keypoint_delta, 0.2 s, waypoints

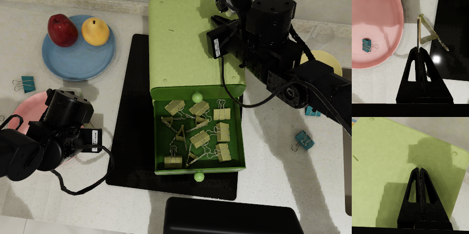R 82 522 352, -38 50 78, 90 0 44, 0. L -203 637 145, -1 93 36, 100 2 -3, 2. Camera 760, 0 96 28, 100 0 0

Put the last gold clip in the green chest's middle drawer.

R500499500501502499501502499 L622439495471502494481502486
